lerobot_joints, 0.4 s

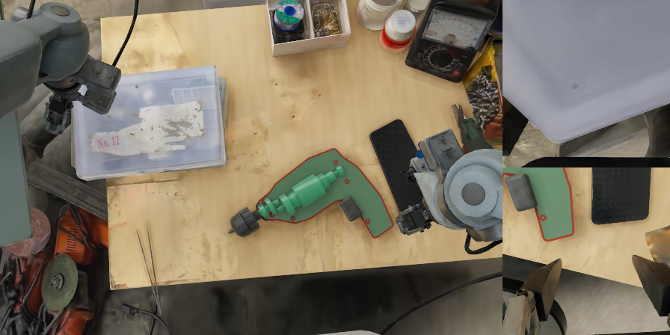R joints 32 11 -102 130 123 -40 48, 234 -286 110, 0 0 -100, 29 -96 0, 65. L joints -29 -60 109 -74 -18 14 50, 505 288 31, 0 17 -98, -90 43 8, 101. Camera 139 2 1168, 19 -2 -98, -10 -99 0
{"right_j1.pos": 31.8, "right_j2.pos": 11.3, "right_j3.pos": -102.5, "right_j4.pos": 130.0, "right_j5.pos": 123.4, "right_j6.pos": -40.5, "right_j7.pos": 48.1, "right_grip.pos": 64, "left_j1.pos": -29.0, "left_j2.pos": -59.8, "left_j3.pos": 108.8, "left_j4.pos": -74.1, "left_j5.pos": -18.2, "left_j6.pos": 13.9, "left_j7.pos": 50.2, "left_grip.pos": 100}

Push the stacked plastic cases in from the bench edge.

{"right_j1.pos": 31.8, "right_j2.pos": 11.3, "right_j3.pos": -102.5, "right_j4.pos": 130.0, "right_j5.pos": 123.4, "right_j6.pos": -40.5, "right_j7.pos": 48.1, "right_grip.pos": 65, "left_j1.pos": -26.8, "left_j2.pos": -62.1, "left_j3.pos": 107.1, "left_j4.pos": -72.6, "left_j5.pos": -19.3, "left_j6.pos": 14.9, "left_j7.pos": 49.3, "left_grip.pos": 100}
